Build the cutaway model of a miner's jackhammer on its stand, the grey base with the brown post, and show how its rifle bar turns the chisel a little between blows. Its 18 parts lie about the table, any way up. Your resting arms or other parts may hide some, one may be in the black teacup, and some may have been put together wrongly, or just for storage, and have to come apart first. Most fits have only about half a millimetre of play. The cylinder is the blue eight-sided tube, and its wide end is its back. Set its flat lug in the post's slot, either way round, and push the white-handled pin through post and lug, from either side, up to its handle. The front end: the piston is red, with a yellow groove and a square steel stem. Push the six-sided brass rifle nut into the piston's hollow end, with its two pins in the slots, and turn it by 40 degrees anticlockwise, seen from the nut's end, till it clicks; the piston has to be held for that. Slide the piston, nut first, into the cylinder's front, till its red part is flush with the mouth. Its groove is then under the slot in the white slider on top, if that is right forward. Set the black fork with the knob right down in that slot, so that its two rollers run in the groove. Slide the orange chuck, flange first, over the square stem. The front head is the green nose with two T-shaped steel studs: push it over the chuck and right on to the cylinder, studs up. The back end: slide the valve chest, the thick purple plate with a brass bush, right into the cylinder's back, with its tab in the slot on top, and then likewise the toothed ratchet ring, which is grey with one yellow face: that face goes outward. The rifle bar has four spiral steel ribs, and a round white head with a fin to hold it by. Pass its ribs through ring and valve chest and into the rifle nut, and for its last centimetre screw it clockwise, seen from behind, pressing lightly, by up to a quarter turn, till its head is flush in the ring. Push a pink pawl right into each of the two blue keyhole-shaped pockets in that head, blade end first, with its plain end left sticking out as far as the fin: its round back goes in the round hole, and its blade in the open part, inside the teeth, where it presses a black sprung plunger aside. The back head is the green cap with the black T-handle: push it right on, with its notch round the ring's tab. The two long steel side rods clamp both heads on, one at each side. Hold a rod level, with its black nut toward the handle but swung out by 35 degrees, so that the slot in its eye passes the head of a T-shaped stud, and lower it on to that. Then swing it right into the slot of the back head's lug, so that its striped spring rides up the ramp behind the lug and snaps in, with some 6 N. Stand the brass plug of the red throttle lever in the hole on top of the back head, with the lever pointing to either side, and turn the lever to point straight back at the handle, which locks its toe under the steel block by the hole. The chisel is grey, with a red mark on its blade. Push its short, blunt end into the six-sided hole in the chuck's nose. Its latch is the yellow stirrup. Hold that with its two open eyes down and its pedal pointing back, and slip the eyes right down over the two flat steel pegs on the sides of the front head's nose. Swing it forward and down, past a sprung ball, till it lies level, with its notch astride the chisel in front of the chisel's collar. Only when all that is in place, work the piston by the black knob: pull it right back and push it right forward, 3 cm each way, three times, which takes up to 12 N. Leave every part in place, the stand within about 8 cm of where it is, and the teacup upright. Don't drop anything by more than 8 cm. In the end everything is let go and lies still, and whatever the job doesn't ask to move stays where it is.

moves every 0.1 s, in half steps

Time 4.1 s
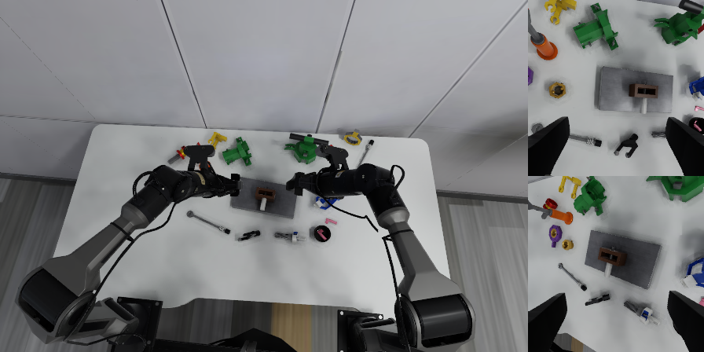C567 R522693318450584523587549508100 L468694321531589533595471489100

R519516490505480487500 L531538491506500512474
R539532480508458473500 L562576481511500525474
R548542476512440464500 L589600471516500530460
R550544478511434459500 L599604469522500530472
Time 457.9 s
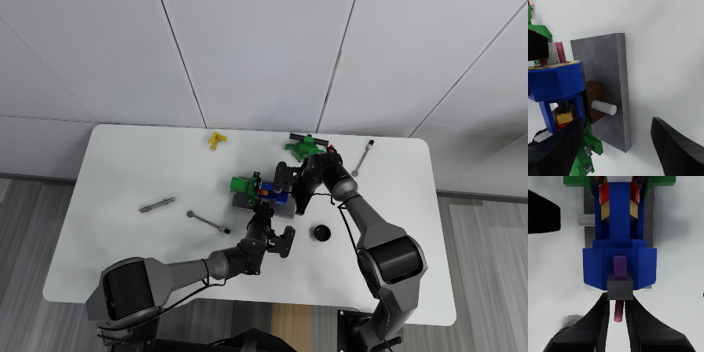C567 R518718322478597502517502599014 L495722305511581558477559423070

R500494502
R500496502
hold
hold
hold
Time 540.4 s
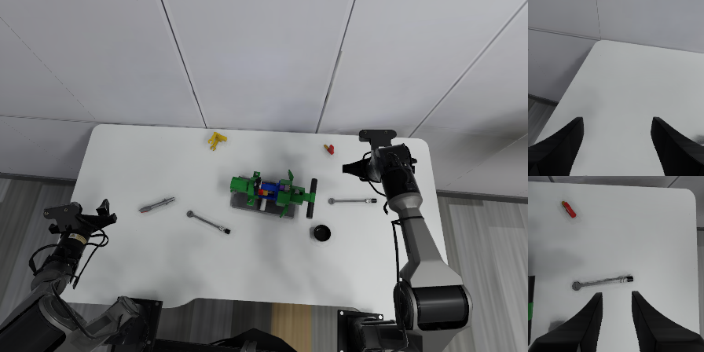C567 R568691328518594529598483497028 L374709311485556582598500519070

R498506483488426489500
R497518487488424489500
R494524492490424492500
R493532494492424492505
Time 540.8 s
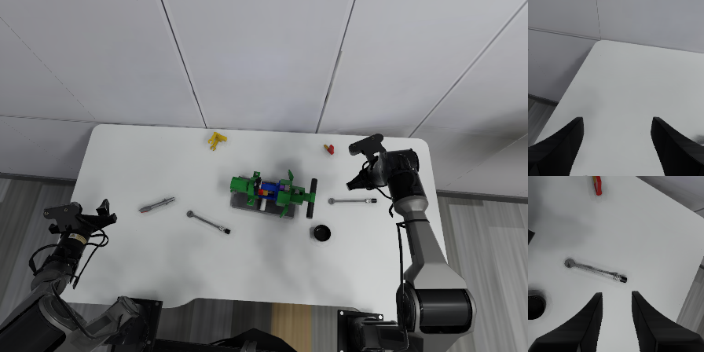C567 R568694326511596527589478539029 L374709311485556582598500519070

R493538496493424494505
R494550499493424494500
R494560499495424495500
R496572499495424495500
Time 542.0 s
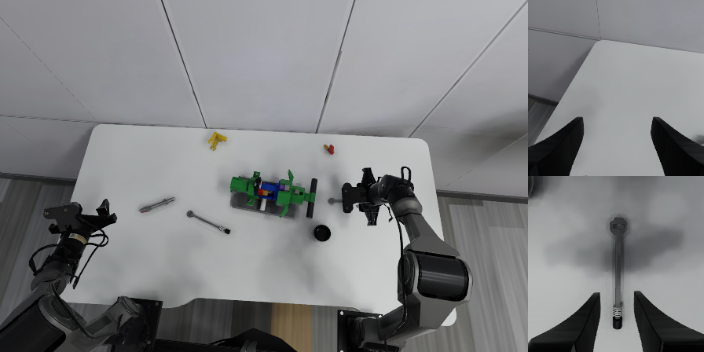C567 R569728322492598520496480598032 L374709311485556582598500519070

hold
hold
R500504498
R500504498
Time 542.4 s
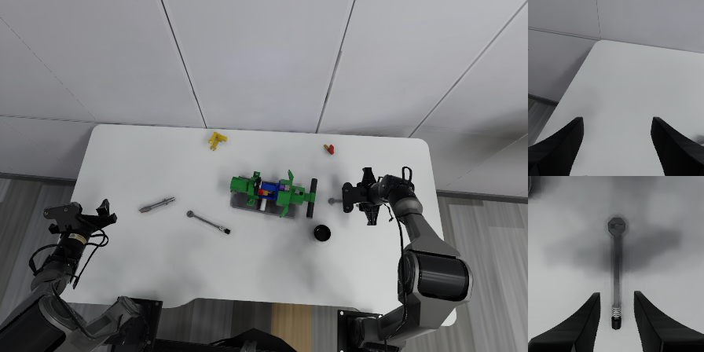C567 R569728322491597521497479598032 L374709311485556582598500519070

R499504496
R499502496
R499502496
R499502496
R499502496
R499502496
hold
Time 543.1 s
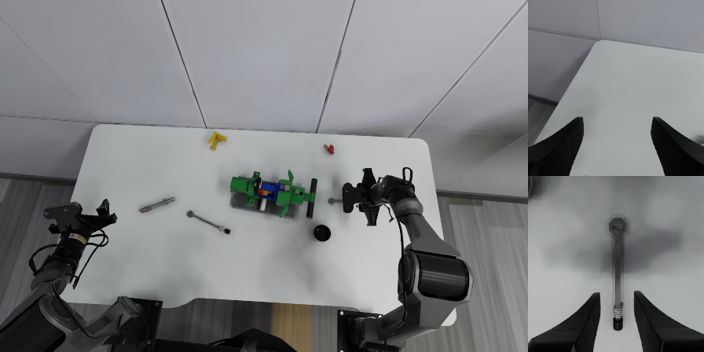C567 R569728321491597520498479598032 L374709311485556582598500519070

hold
hold
hold
hold
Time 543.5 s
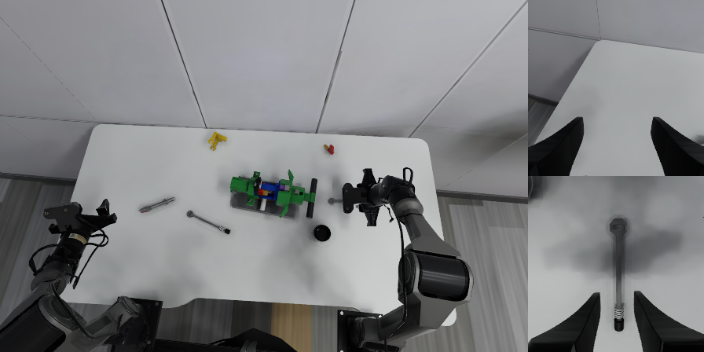C567 R568729321490597520498480598032 L374709311485556582598500519070

R503514505500500500486
R504528509500500500486
R504526509500500500493
R505528507
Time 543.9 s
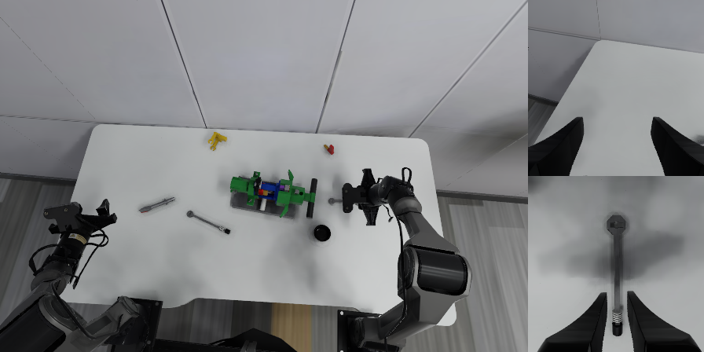C567 R569731323490597521498479598019 L374709311485556582598500519070

R505528507
R505530507500500502500
R501522504
R500518502
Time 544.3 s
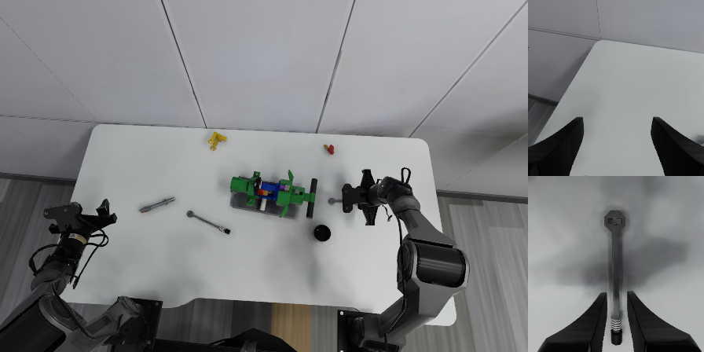C567 R570735324490597521498479598019 L374709311485556582598500519070

R498518502
R498518502
R498520502
R497520503
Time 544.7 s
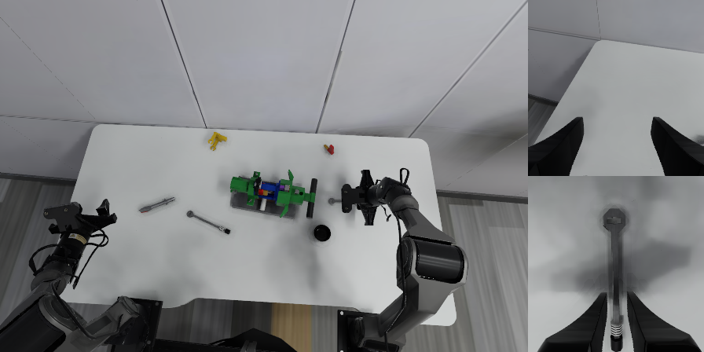C567 R570737324490597521499478598019 L374709311485556582598500519070

R498518502
R496514501
R496508499
R496506499
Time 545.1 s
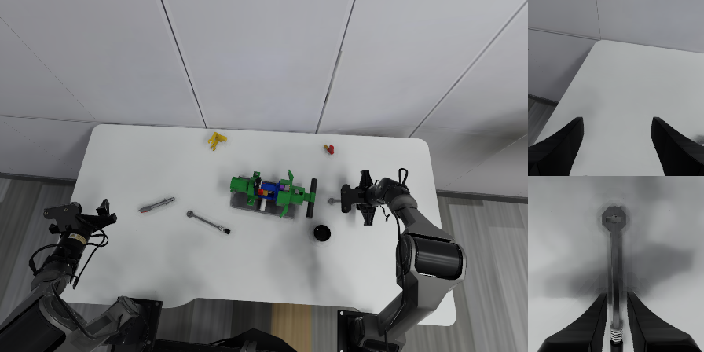C567 R570739324490597521499478598019 L374709311485556582598500519070

R496506499
R496504499
R496504499
R496504499
R496504499
R496504499
R496504499
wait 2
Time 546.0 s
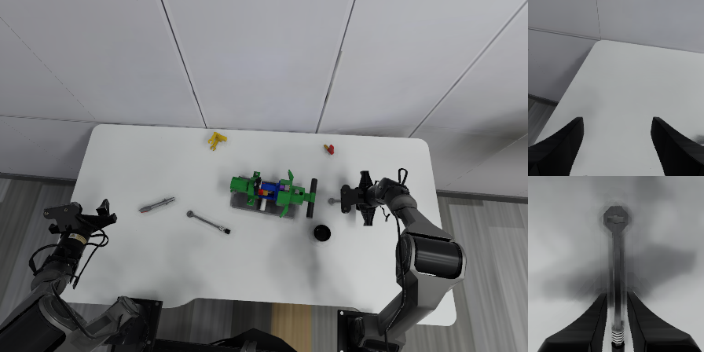C567 R570739324490597521499479598019 L374709311485556582598500519070

R500504500
R500506502
R500508502
R499508504
R497508503
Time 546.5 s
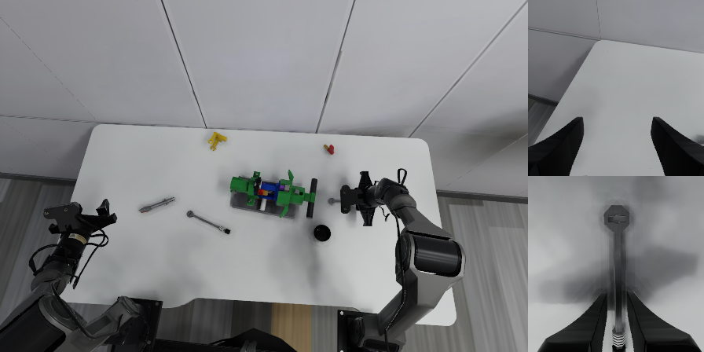C567 R570740324490597520499479598019 L374709311485556582598500519070

R500500500
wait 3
R500502500500500500481
R500504500500500500481
R500502500500500500494
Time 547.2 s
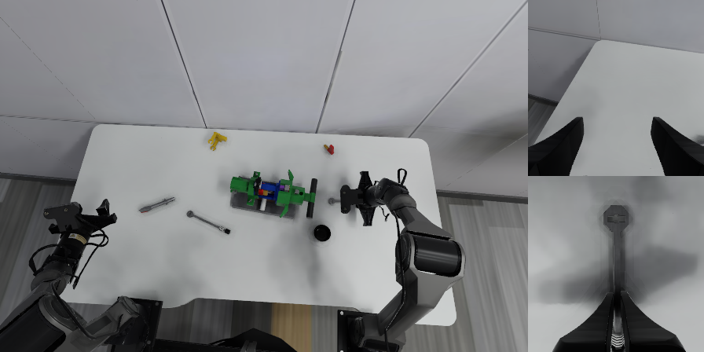C567 R570740324490597521499479598006 L374709311485556582598500519070

R500502500500500500495
R500502498500500500495
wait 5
R490472510 L529510533491504502500
R481444520500498500495 L556520568483508502500
R446438560502492500495 L566534580470506506500
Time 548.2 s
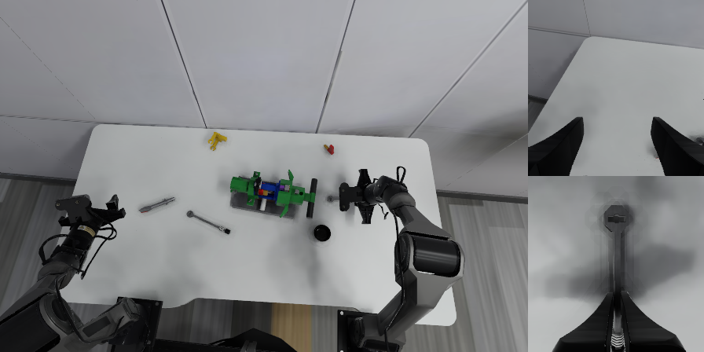C567 R567737327489597521498479598006 L381712317487560579599501515070

R414438591504484501494 L561540577461502508500
R388442606506480501494 L575550560450506503500
R379450600503478503494 L594558546443512497500
R375444583502478500494 L603552525446516492500
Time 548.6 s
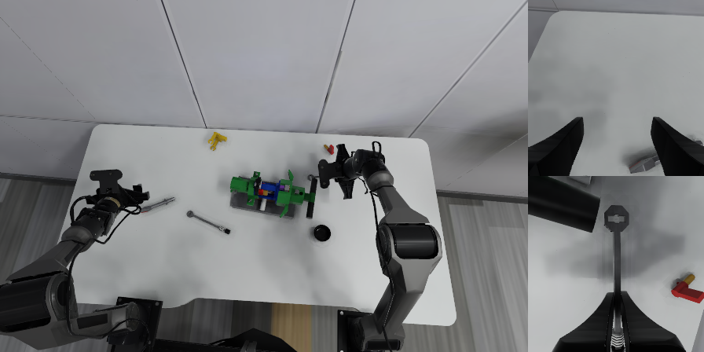C567 R549729344484596523488475596006 L394720327489579561599507509070

R417458549500484500494 L588536511459518489500
R415450542500484498494 L609532506459526481500
R400438535502478498494 L636526504459532472500
R380422534504474499494 L660522501458540468500
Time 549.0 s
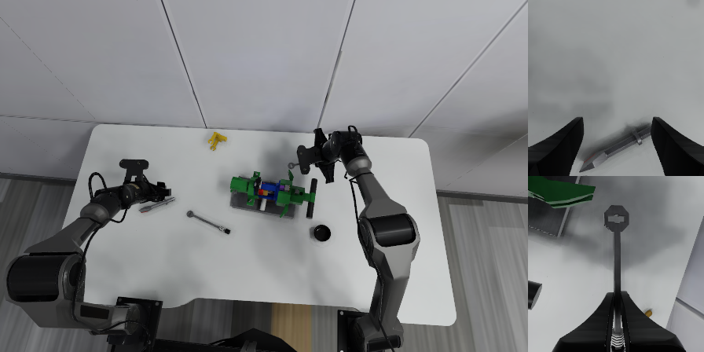C567 R533722353481596523477473594006 L412726329505591541600497495070

R360418501504470499494 L669510497462546461500
R356422474502472498494 L670500493465550457500
R389464455495478497494 L664486492471552455500
R421502451489484493494 L659476493474554451500
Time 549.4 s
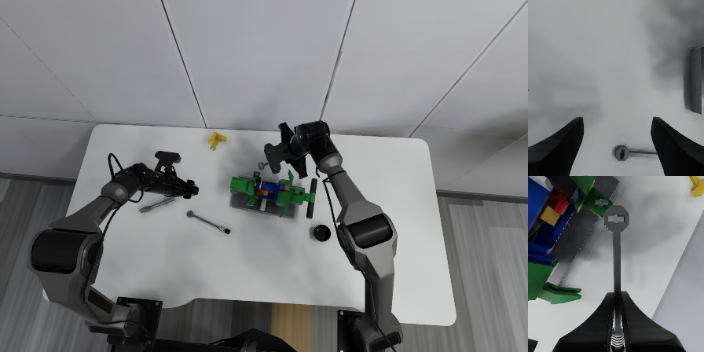C567 R509713349477596519461474588006 L438727329534592519592471473070

R462514467491492494494 L637474494476554452500
R492508488495498495494 L616474495476554450500
R506494499 L574480492485538466500
R508490502 L539486492492522482500
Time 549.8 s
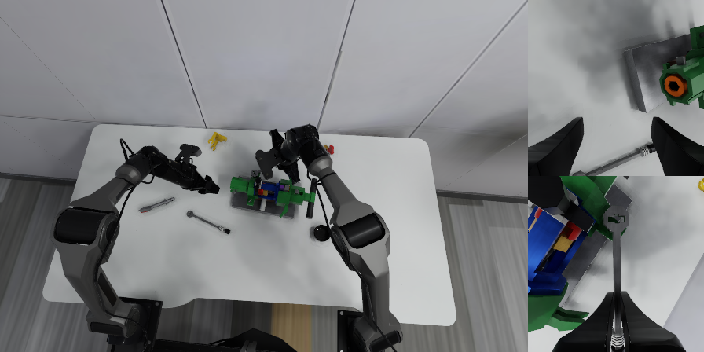C567 R505716346478596515459477588006 L453725330555583499576449459070

R508488502 L516488493497510493500
R507488504 L509490496499506496500
R507488504 L509490496499506496500
R507488504 L507490495499506496500
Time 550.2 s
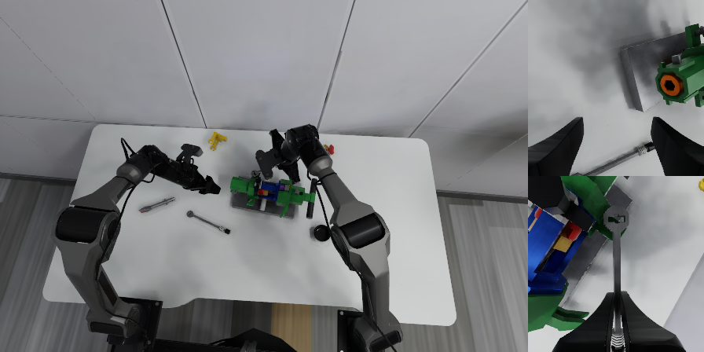C567 R505716346478596515459477588006 L454725329557582497574448457070

R507488504 L509490496499506496500
R507488504 L509490496
R507488504 L509490498
R507488504 L507490497
R507488504 L507490497
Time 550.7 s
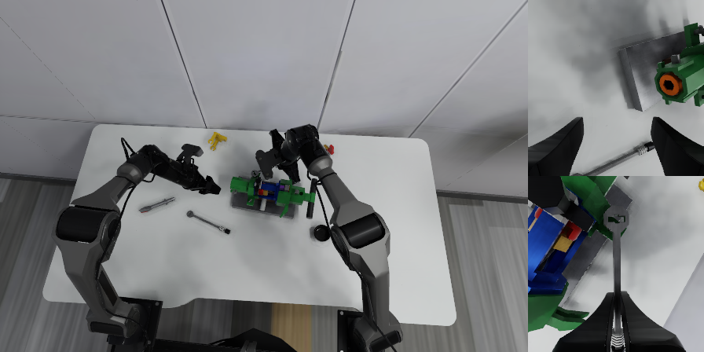C567 R506716346478596515459477588006 L454725329557582497573447457070

R507488504 L509490496
R507490504 L507490495
R504492501 L507490497
R502494500 L507490497
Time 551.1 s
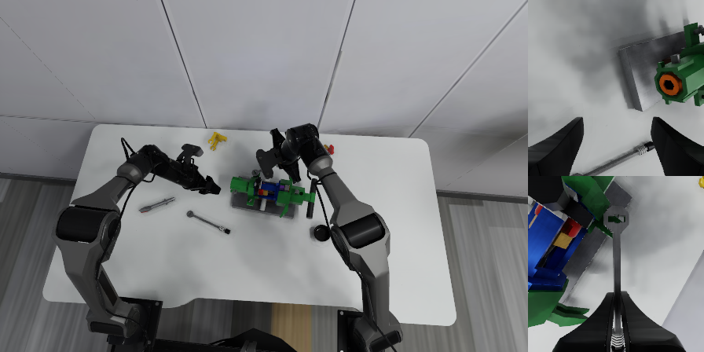C567 R506716346479597515459478588006 L454725329557582497573447457070

R502494502 L509490496
R502494500 L507490495
R502494500 L507490495
R502494500 L507490497
R502494500 L509490496
R502494500 L509490496
R502494500 L507490497
R502494500 L507490497
R502494500 L507490497
R502494502 L507490495
R502500502 L509490496
R502504502 L507492497
R502504502 L504492499
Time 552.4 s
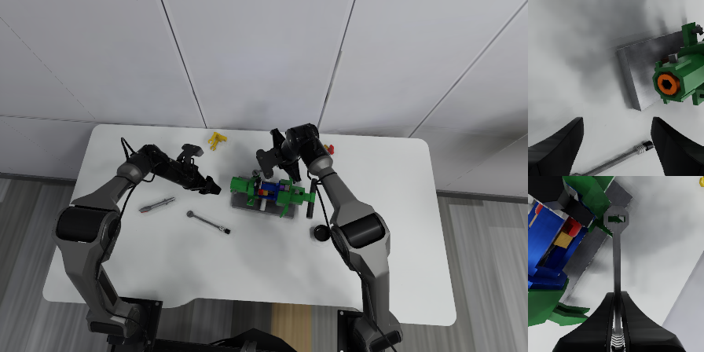C567 R506716346479597515459478588006 L455725329558582496573447456070

R502508500502500502494 L504492499
R503508503 L505492497
R501508504 L507494497
R499504504 L507494497
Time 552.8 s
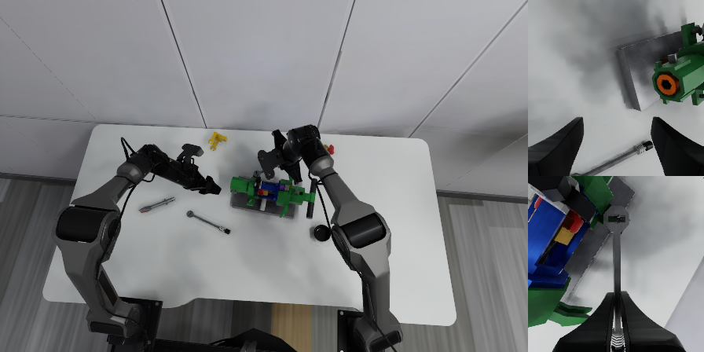C567 R507717346480597514460478589006 L455725329558582496573447456070

R497504503 L505494497
R497502503 L504494499
R497500505 L504494499
R497500503 L505494497
R497500503 L505494497
R497500503 L505494497
R497500503 L505494497
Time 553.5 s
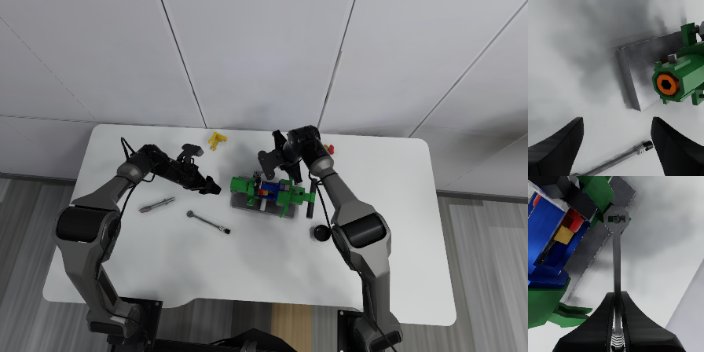C567 R508718346480597515459478589006 L455725329558582496572447456070

R495500503 L504494499
R495500503 L504494499
L502494498
L502496500
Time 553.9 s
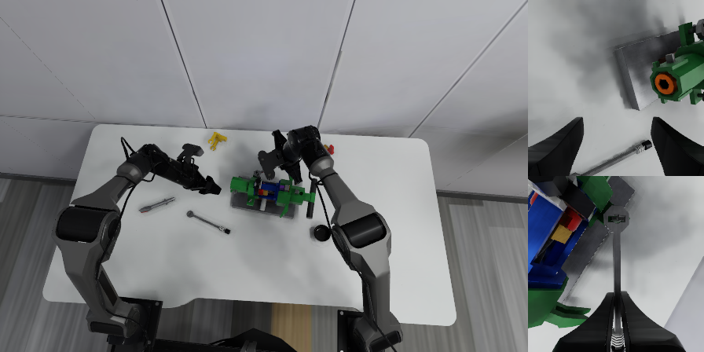C567 R507718346479597515459477588006 L455725329558581495572446456070

hold
hold
hold
hold
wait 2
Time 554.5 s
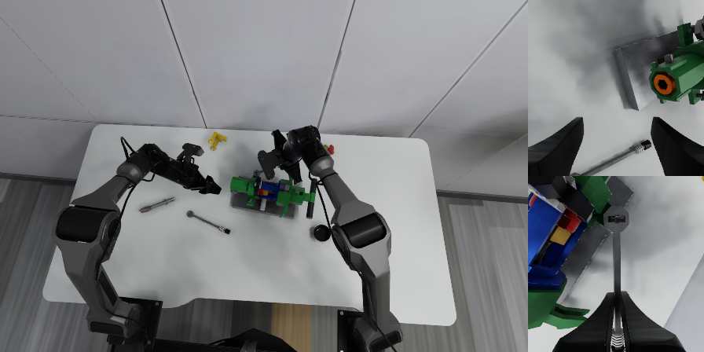C567 R507718346479596516459477588006 L455724329558581495572446456070

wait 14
R500500502
hold
R500502502
hold
R500504502
R500506502
R500508502
R500508502
R500510500
R500512500
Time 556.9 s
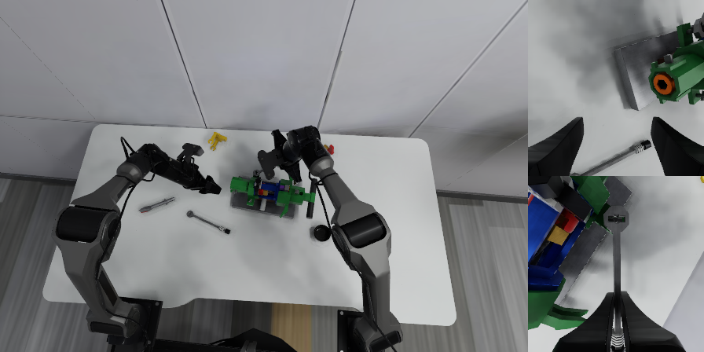C567 R507718347479596516459476588006 L455724329558581495572446456070

R500514500
R500516500
R500516500
R500518500
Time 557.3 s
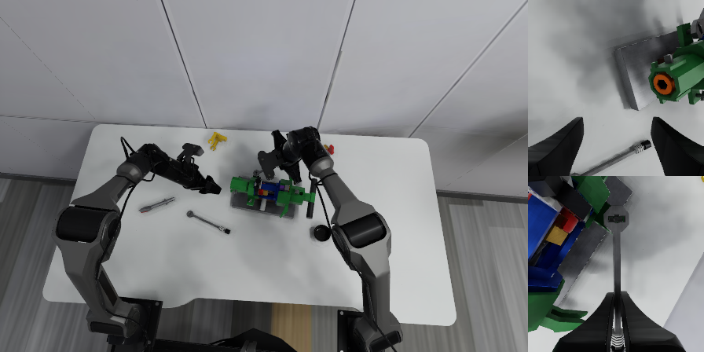C567 R507718347478596517459476588006 L455724329558581495572446456070

R500518500
R500518500
R502516500
R502514500
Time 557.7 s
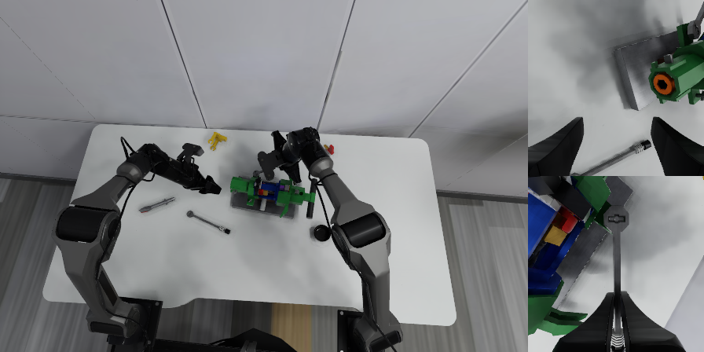C567 R507719347478596516459476588006 L455724329558581495572446456070

R502512498
R502512498
R502512500
R502510500
R502510500
R502510500
R502510500
R500510500
